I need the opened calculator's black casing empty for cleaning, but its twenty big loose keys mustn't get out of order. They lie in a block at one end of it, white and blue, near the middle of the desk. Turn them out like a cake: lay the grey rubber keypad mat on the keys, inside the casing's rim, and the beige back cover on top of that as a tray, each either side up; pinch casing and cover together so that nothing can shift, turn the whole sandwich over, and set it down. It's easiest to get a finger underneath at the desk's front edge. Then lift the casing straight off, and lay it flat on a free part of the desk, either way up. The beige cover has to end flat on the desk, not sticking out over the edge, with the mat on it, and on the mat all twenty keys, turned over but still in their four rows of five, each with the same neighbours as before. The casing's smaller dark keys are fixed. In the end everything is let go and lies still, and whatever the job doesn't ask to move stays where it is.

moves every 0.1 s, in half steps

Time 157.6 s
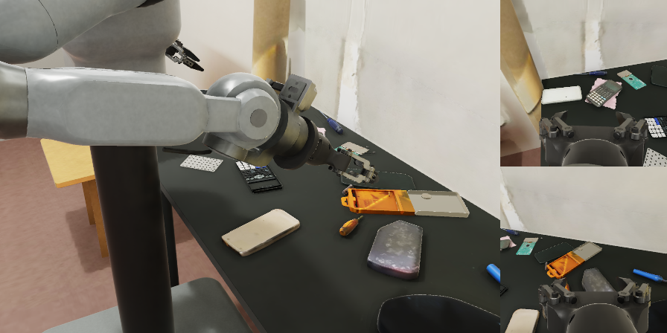C529 R545604434561559553567498426090e417539354 L467606581579558517521500402089e337561517

L498518490497510497500
L499534481493518494500
L487566458494522502500
L482582436497526508500e481464532
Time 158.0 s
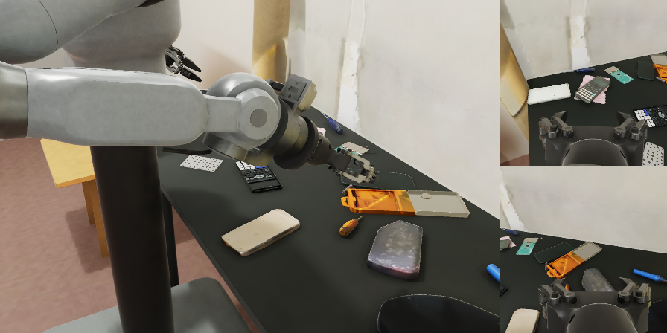C529 R545604434561559553567498426090e417539354 L466614575582557505508497400089e336558520

L482588419498528512500e481464534
L479588418503528514500
L480586415503528512500
L480584415502528510500
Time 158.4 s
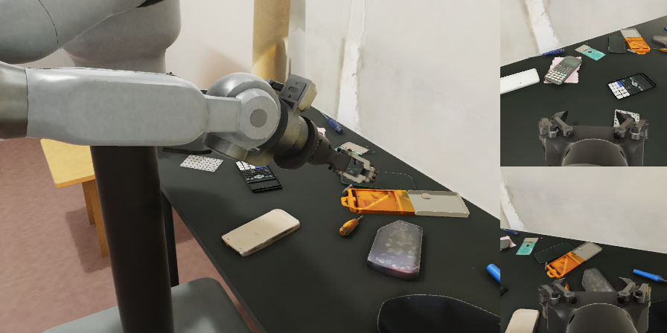C529 R545604434561559553567498426090e417539354 L462631558576564490487500401089e333554526

L481580421502526510500
L482574425502524510500
L488556444502520506500
L491540458502514504500
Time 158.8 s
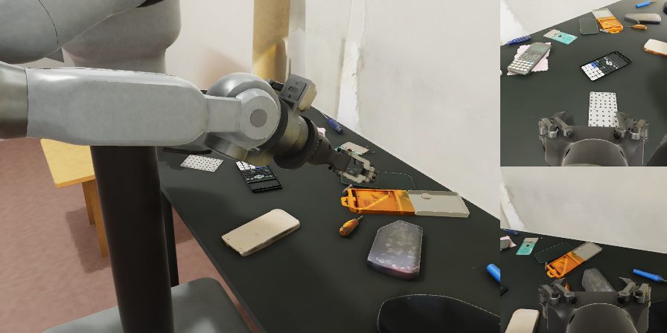C529 R545604434561559553567498426090e417539354 L459645544570568480472501404089e334554531

L495526476502508504500
L498516484501506502500
L498508494
hold
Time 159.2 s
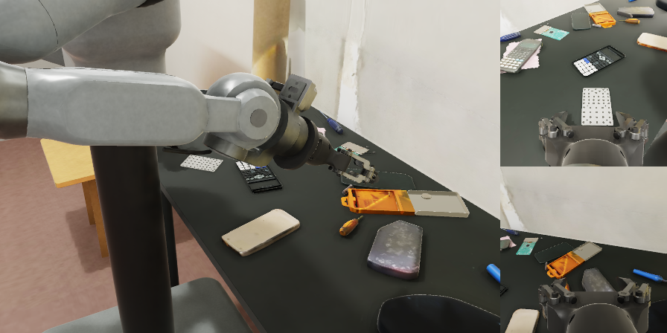C529 R545604434561559553567498426090e417539354 L458647542569569478468501405089e334555532

hold
hold
L512508493500500500491
L523514482500500500491
L534520473500500500493
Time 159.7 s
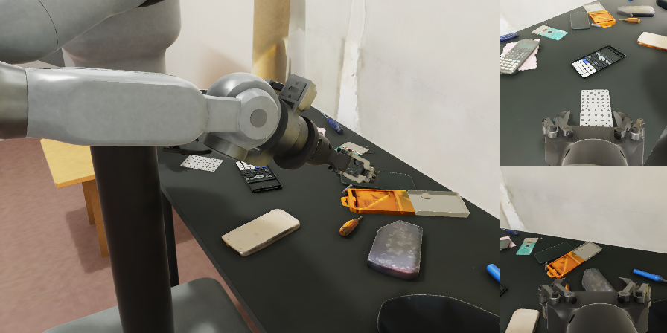C529 R545604434561559553567498426090e417539354 L461650539568570478468501405082e336557533

L539526469
L531526476
L519528488
L509526496
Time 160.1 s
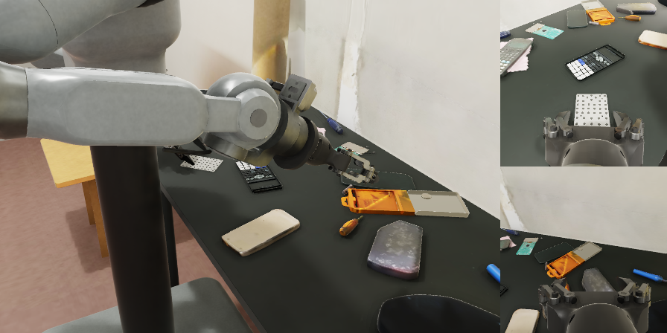C529 R545604434561559553567498426090e417539354 L467655536568569478468501405081e339564533

L506520498
L504514498
L502510499
L500506500
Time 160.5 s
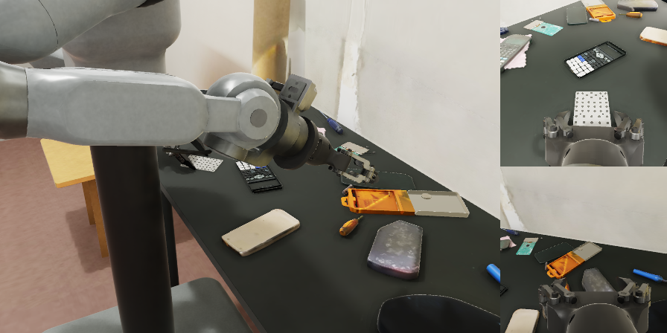C529 R545604434561559553567498426090e417539354 L467658535568570478468501405081e341565533

hold
hold
hold
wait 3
L502500499500498500479
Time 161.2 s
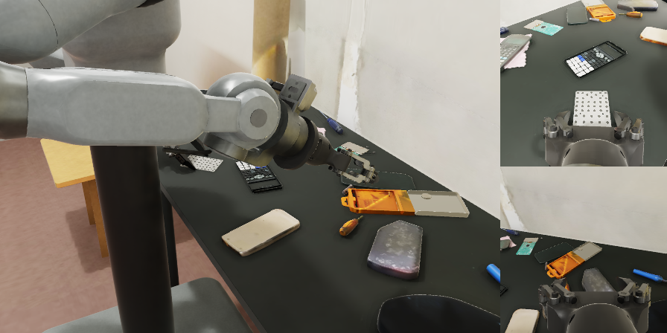C529 R545604434561559553567498426090e417539354 L467658535569569478468501405078e341565532

L500500500500498500479
L498500501500500500485
L497502503500500500495
L496502502500500500495
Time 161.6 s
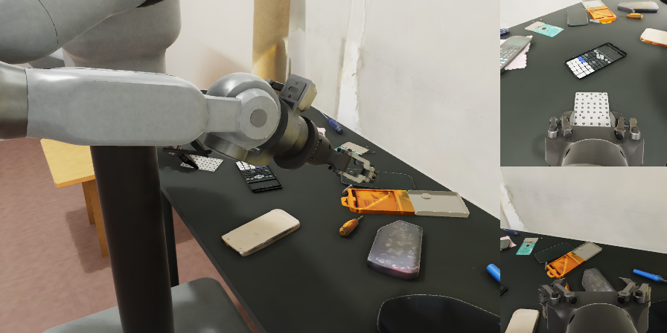C529 R545604434561559553567498426090e417539354 L468657535569569478469501405065e341565532

L498502501500500500495
L498492501500500500505
L498482501
L506468498500510500500
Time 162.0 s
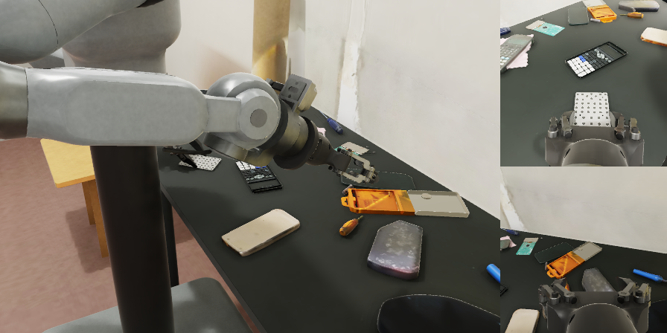C529 R545604434561559553567498426090e417539354 L466656536568570477468501405065e340565533

L512456493499518498500
L520468496501528497500
L523484493499536498500
L524492495499540498500
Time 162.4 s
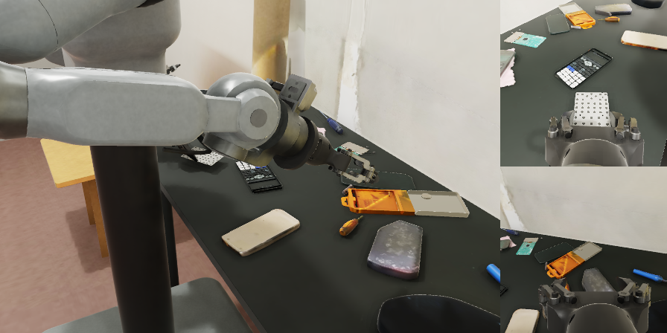C529 R545604434561559553567498426090e417539354 L469652534561570463448500415065e344565546

L521496494499540498500
L521496494501538497500
L521496494501538497500
L521496494499540498500
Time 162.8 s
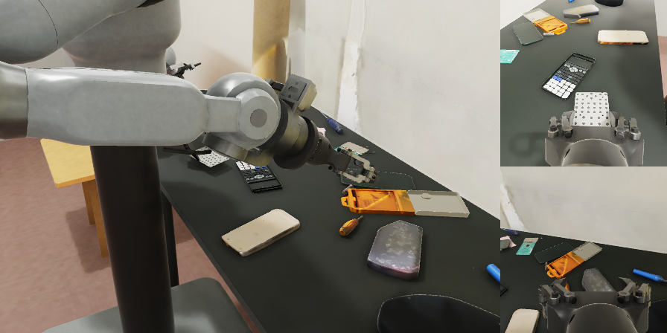C529 R545604434561559553567498426090e417539354 L472651533549569447426500433065e354569560

L522496495499540498500
L520498496499536498500
L518498497500530500500
L514498498502524499500
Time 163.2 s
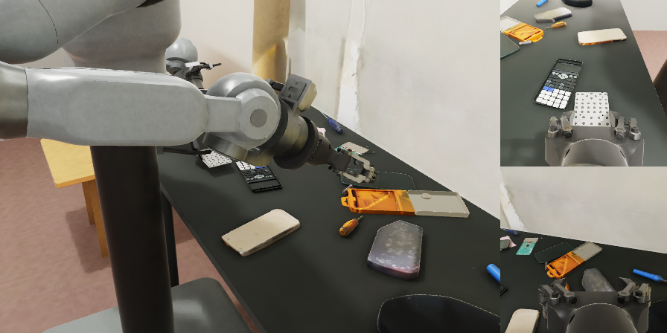C529 R545604434561559553567498426090e417539354 L475651532534569437412500452065e366573569

L514496497501524497500
L512496493499526498500
L512496497499518498500
L511498495499512498500
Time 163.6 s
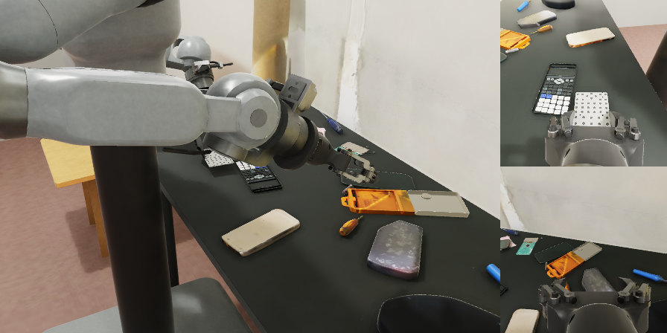C529 R545604434561559553567498426090e417539354 L476651532525570433406500465065e374576573

L506498493499512498500e524494522
L507496495499508498500e517492521
hold
L500498496
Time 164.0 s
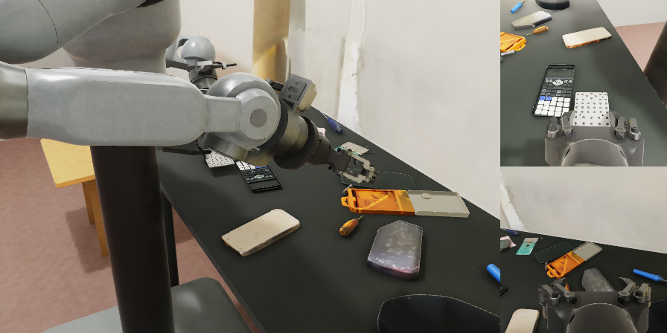C529 R545604434561559553567498426090e417539354 L477651532523570432405501469065e376575575

L500496496
L500496496
L501496497
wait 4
L517502495
L533502491
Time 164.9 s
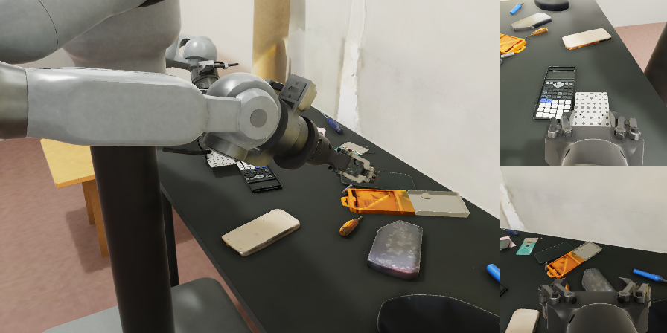C529 R545604434561559553567498426090e417539354 L479651531523569431405501470065e379576575

L558504483
L574506480e566528503
L580504478e574524506
L577506482
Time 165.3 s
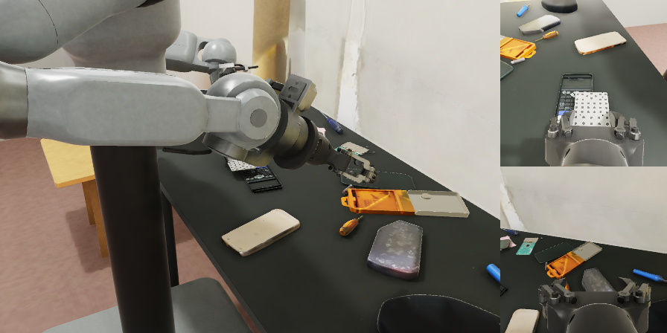C529 R545604434561559553567498426090e417539354 L493651527523569431405501470065e390582575

L560510484
L543512489
L521518498e525500507
L508518499e512492513
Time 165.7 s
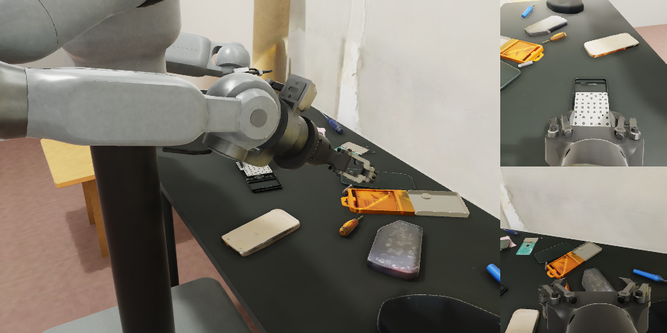C529 R545604434561559553567498426090e417539354 L501653524523569431405501470065e398585574

L500516504
L499512503
L501506502
hold
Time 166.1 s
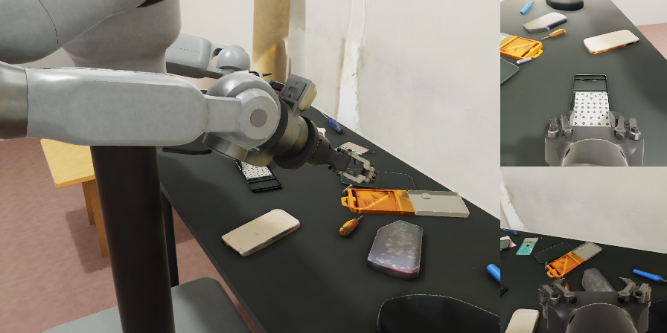C529 R545604434561559553567498426090e417539354 L501655525523569431405501470065e399584575

hold
hold
L502502499500498500514
L502502499500500500512
L499502498500500500508
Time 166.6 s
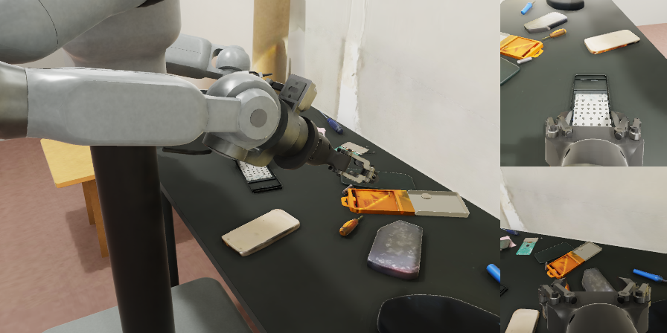C529 R545604434561559553567498426090e417539354 L501655525523569432405501469075e399584575

hold
hold
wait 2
L501492502
L501486502
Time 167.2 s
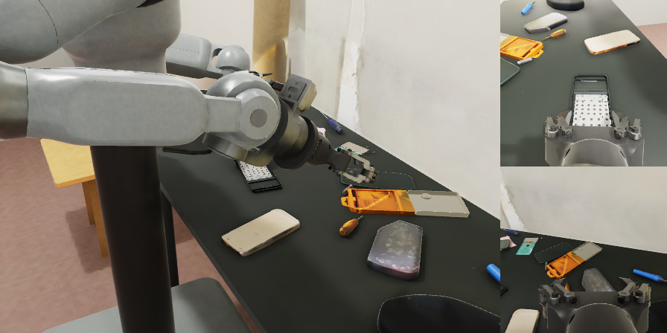C529 R545604434561559553567498426090e417539354 L501655525523569432405501469076e398584575

L497464503
L494442507
L470444538e467456542
L445458566e449438549
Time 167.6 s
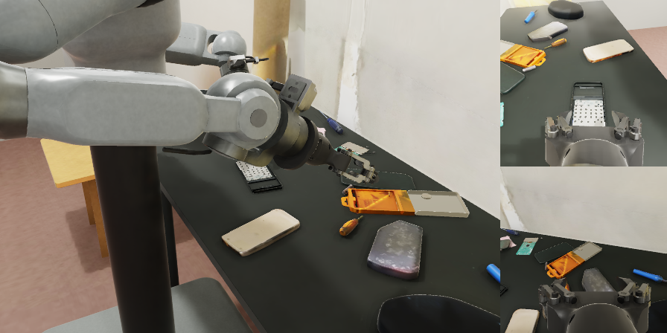C529 R545604434561559553567498426090e417539354 L497645530523569431405501469076e394578580

L429474585
L429474579
L429474581
L429474581
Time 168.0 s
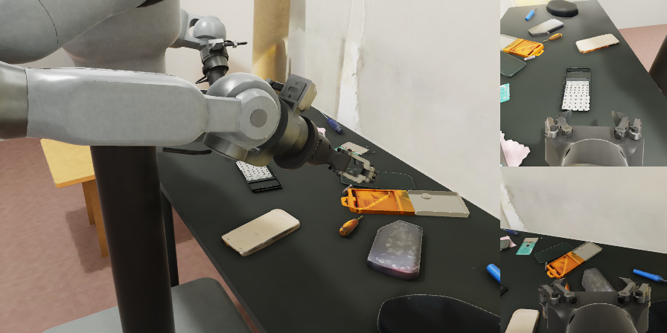C529 R545604434561559553567498426090e417539354 L483639546523569431405502469076e382564587

L433476575e457418533
L438478571e465418531
L452486556
L464492543
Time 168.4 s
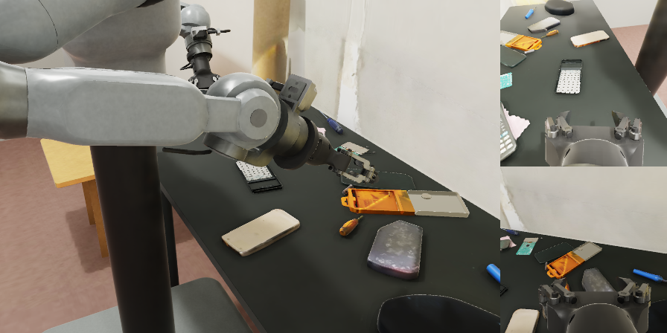C529 R545604434561559553567498426090e417539354 L472635559523569431405501470076e375551592

L478494524
L486496519
L494498507
L498500505e502488506
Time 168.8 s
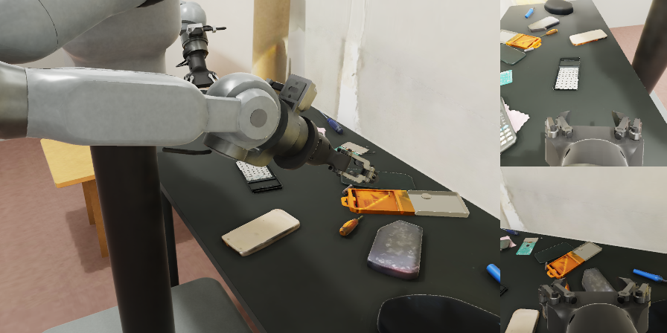C529 R545604434561559553567498426090e417539354 L469634561523569432405501469076e374547593

Le502490506
hold
hold
hold
R501498502e503498497
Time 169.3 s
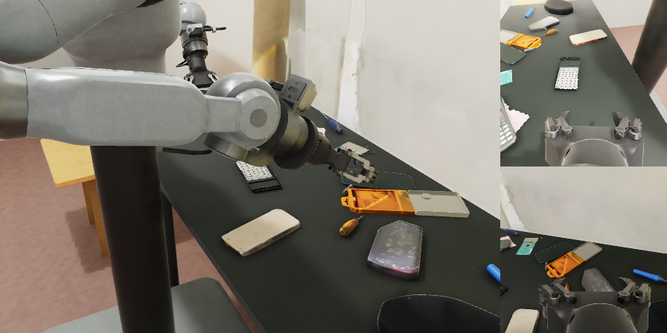C529 R545604434561559553567498426090e418539354 L469634562523569432405501469076e374546594

R506496508e517494489
R510490520501498497500e534486477
R514488533504494498500e553478465
R514488544504492500500e574470459
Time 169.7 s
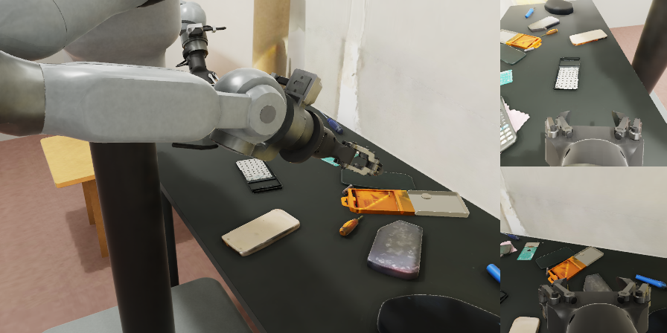C529 R548602438561557555567499426090e425536349 L469634562523569432405501469076e374546594

R513490553504492500500e591464454
R508496562503494503500e609460455
R501504571503492507500e626458459
R493510578504492509500e640458468
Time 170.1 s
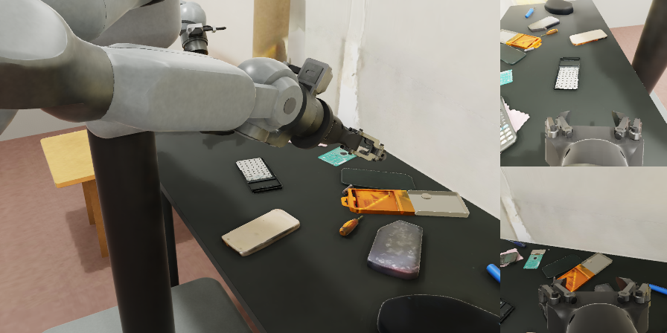C529 R551601449559556558569503427090e447528342 L469634562523569432405501469076e374546594

R484522578503494512500e652458481
R469536578499494518500e660460495
R457548574496494521500e667464512
R446558568493494525500e669470528
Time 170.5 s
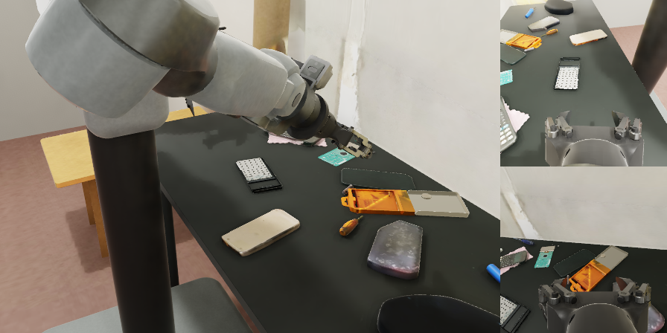C529 R547608462552564557567512427090e477521341 L469634562523569432405501469076e374546594

R430572557487496527500e667478544
R421574545483496527500e661488560
R408578533479496528500e651494574
R402578519476496525500e641504585
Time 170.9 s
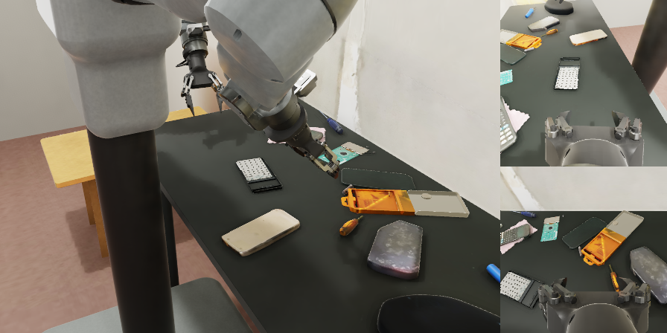C529 R533623468539579547563514424090e507519353 L469634562523569432405501469076e374546594

R398574503473494524500e626508591
R399568490470492523500e608512594
R408556481470492517500e592516592
R414546475473492513500e577518587
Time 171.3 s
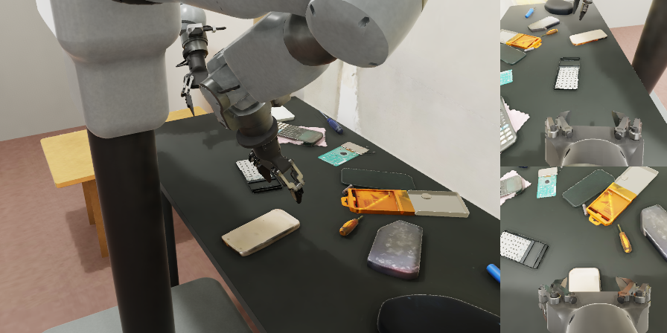C529 R517635464528591532563508422090e526521368 L469634562523569432405501469076e374546594

R422536474477492512500e560516577
R438526471479492511500e544514564
R454518478484494509500e530510548
R476508488491496504500e519508531
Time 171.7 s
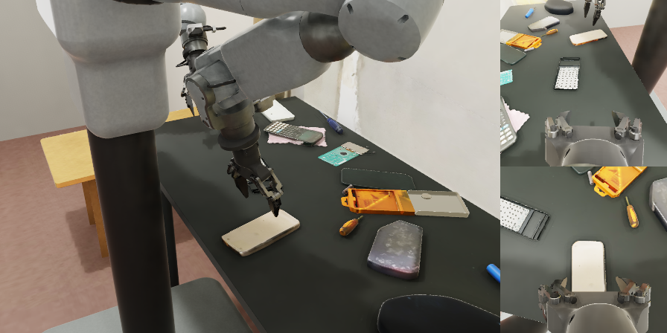C529 R504641458520596518565501424090e535524381 L469634562523569432405501469076e374546594

R487504495e508506514
R495502498
hold
hold
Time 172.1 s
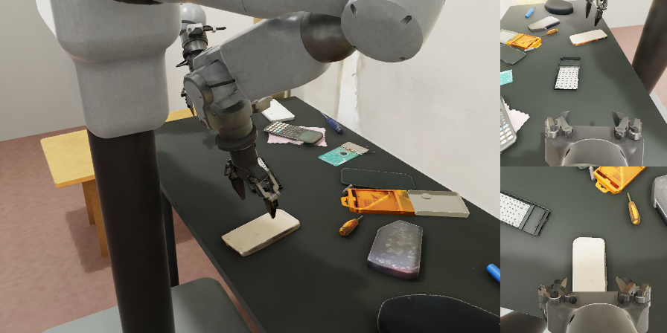C529 R503641458519597517566501425090e536525382 L469634562523569432405501469076e374546594

hold
R502514504504500494500
R504530505511500489500
R497552499510498487500
R497564499512498487500
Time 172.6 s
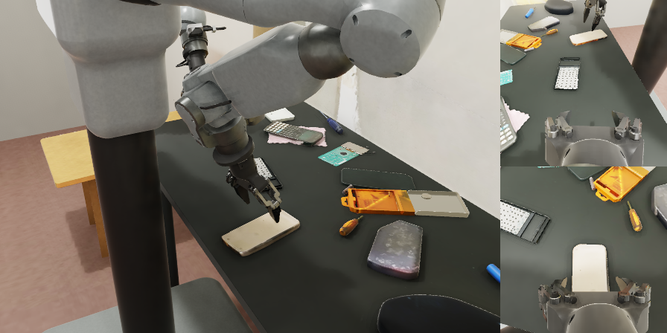C529 R506647461529592526566501425090e537530385 L469634562523569432405501469076e374546594

R495556498505498491500
R493546492
R496530502
R502522504
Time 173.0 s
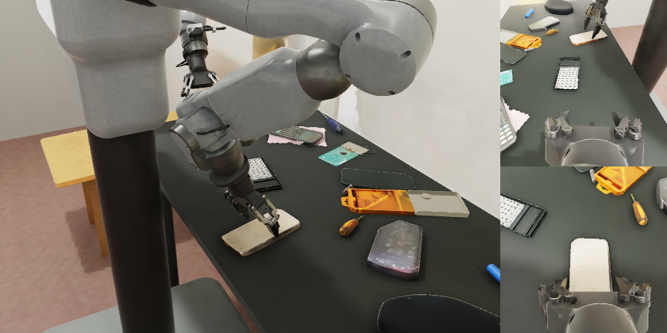C529 R506655460531591527566500425090e538537389 L469634562523569432405501469076e374546594

R499516503
R498512501
R496508502
R499504503
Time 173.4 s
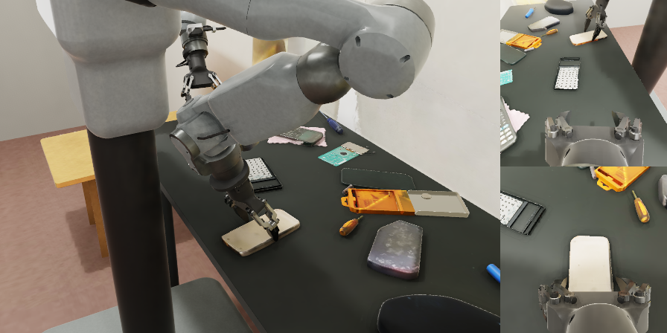C529 R505657460531591526566499425090e538538390 L469634562523569432405501469076e374546594

hold
hold
hold
R499500503503500501479
R501500502502500499479
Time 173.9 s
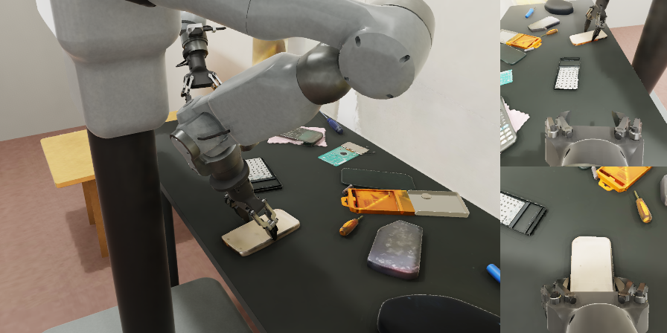C529 R505657461530591528566501425081e538538390 L469634562523569432405501469076e374546594

R502500499500500500485
R498500496500500500492
R499500498500500500492
R499500498500500500492
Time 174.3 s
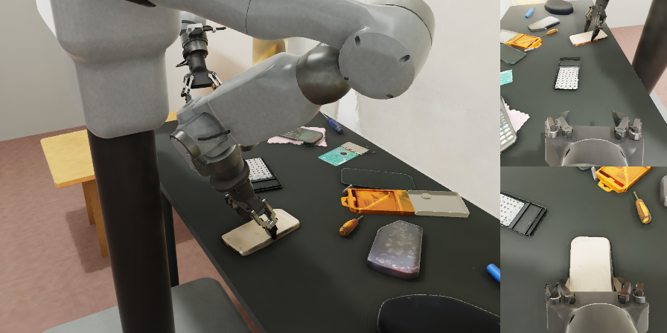C529 R505657461531591528566500425077e538538390 L469634562523569432405501469076e374546594

R499492498
R499482498
R501468508500494500490
R502458516500486500490
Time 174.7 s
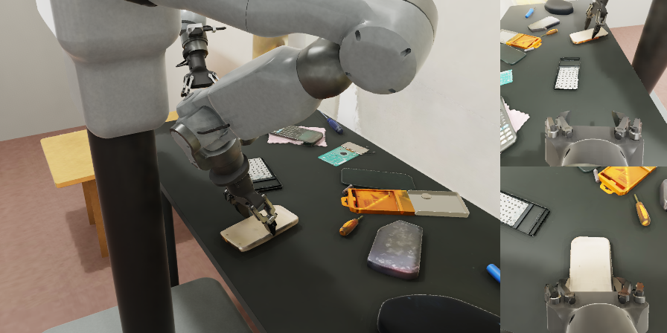C529 R505653461529592528569500428077e538535389 L469634562523569432405501469076e374546594

R504470531502474499490
R503488540502466499490
R506496541501464497490
R507496543501464497490
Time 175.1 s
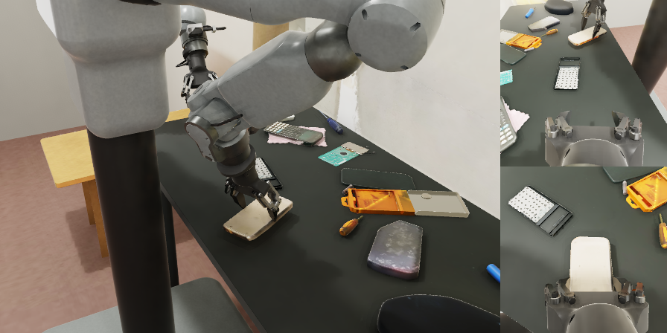C529 R504651468521592534584501446077e540528390 L469634562523569432405501469076e374546594

R505496543502464499490
R507494543502464499490
R509496542501462497490
R507496543503462497490
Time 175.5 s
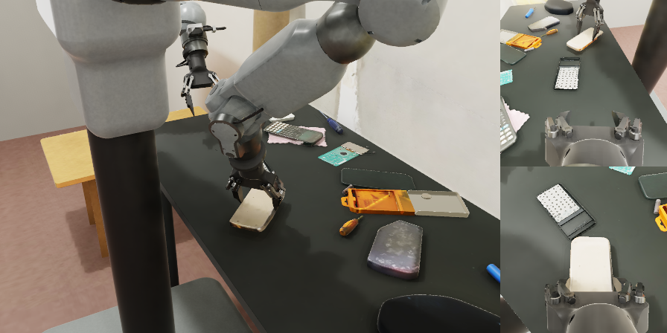C529 R504651476511591539595501470077e542522395 L469634562523569432405501469076e374546594

R507496543501462497490
R506496541501464497490
R507494545501462497490
R504498542502462499490
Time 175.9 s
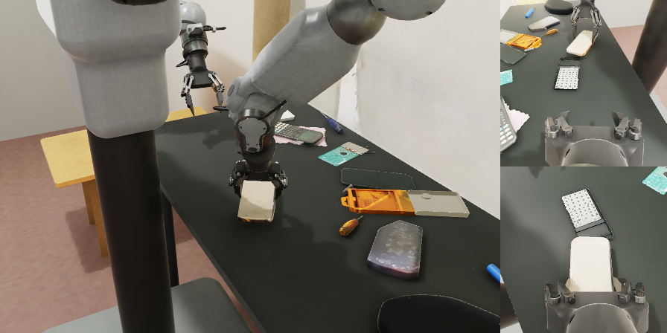C529 R503650484500591541600502497077e545517402 L469634562523569432405501469076e374546594

R508496529501478497490
R506498521499482498490
R500498526500476500490
R505498528501476497490
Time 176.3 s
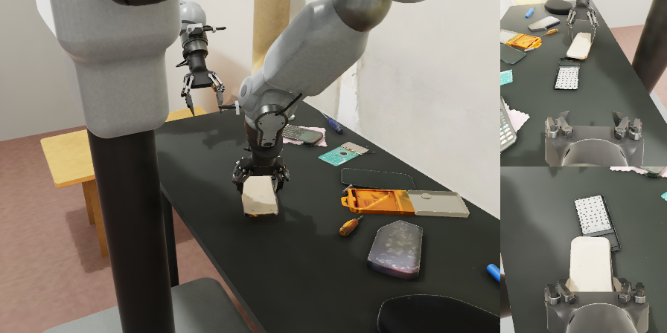C529 R504650488494591540599501512077e546513408 L469634562523569432405501469076e374546594

R506498519501486497490
R502496516502488499490
R500496515502488499490
R502498516501488497490
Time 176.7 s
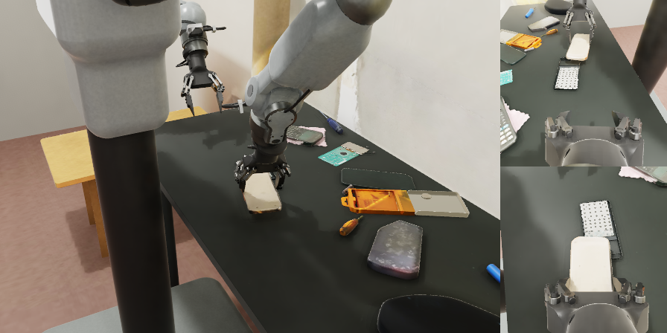C529 R504650491491591540598501520077e547512411 L469634562523569432405501469076e374546594

R500498515500486500490
R501498513500490500490
R505496513501492497490
R501496513502490499490
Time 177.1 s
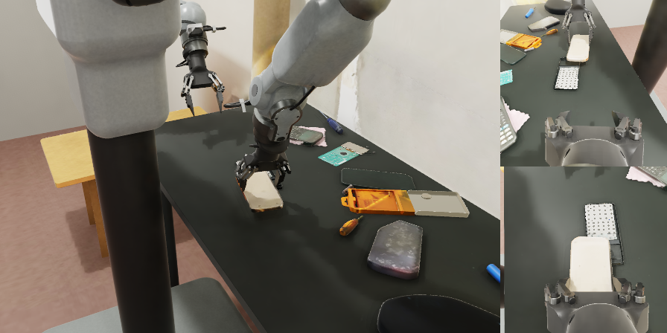C529 R504650493488591539596501527077e547510414 L469634562523569432405501469076e374546594

R502498510502492499490
R503498507
R500498504
R499498503
hold
R499498503
hold
R499500520
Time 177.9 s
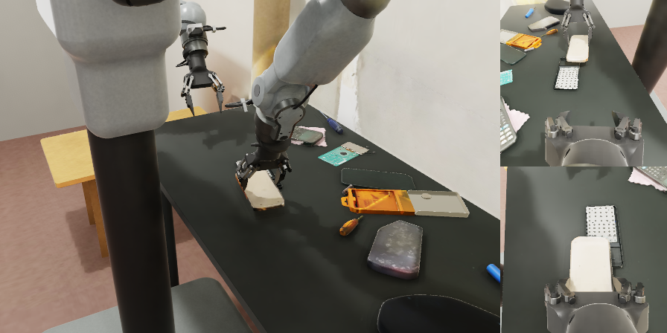C529 R504650494488591539596500529077e547510416 L469634562523569432405501469076e374546594

R499500535
R497502562
R495504578
R495504588
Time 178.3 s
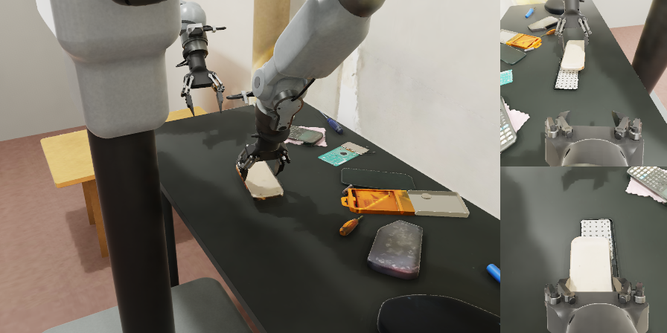C529 R504650506488591539596501529077e548512425 L469634562523569432405501469076e374546594

R496504586
R495504578
R494506570
R495514541
